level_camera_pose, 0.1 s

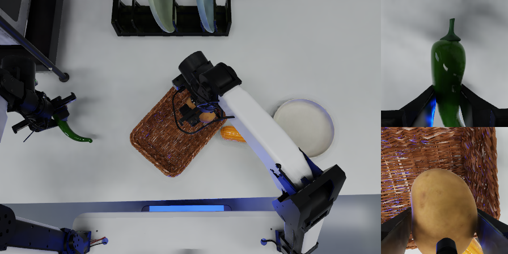R 35 656 214, -8 99 11, 78 -1 62, 61. L -367 669 180, 0 100 -2, 85 1 53, 25. Camera 767, 0 97 24, 100 0 0
R509664304492599511578499562061 L408667295500600498585501553025

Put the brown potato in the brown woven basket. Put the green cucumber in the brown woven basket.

R508668307491599510576501565046 L408667295500600498585501553010
